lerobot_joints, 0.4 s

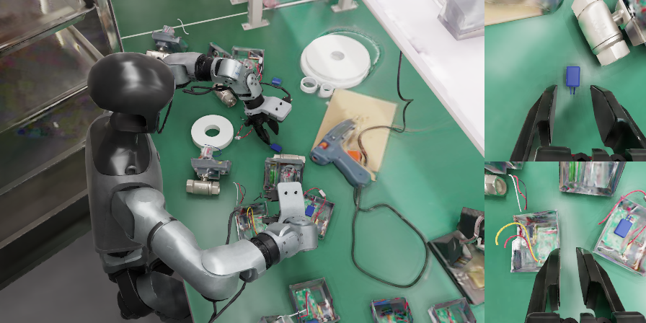R joints -93 -80 88 3 61 13 60, 282 -130 75, 2 64 -77, 98 -18 -12, 15. L joints -77 59 -48 4 -54 69 -29, 345 122 40, 31 -39 -87, -77 -64 1, 34. Camera 74 -572 972, 15 56 -82, 96 -27 0
{"right_j1.pos": -92.5, "right_j2.pos": -79.6, "right_j3.pos": 88.0, "right_j4.pos": 2.7, "right_j5.pos": 61.1, "right_j6.pos": 13.2, "right_j7.pos": 60.0, "right_grip.pos": 18, "left_j1.pos": -77.2, "left_j2.pos": 58.8, "left_j3.pos": -48.5, "left_j4.pos": 4.2, "left_j5.pos": -54.0, "left_j6.pos": 69.2, "left_j7.pos": -28.5, "left_grip.pos": 42}

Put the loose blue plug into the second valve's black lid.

{"right_j1.pos": -96.2, "right_j2.pos": -80.3, "right_j3.pos": 87.5, "right_j4.pos": 7.3, "right_j5.pos": 60.6, "right_j6.pos": 16.5, "right_j7.pos": 64.7, "right_grip.pos": 20, "left_j1.pos": -76.6, "left_j2.pos": 56.9, "left_j3.pos": -49.3, "left_j4.pos": 5.3, "left_j5.pos": -53.0, "left_j6.pos": 68.2, "left_j7.pos": -27.7, "left_grip.pos": 41}
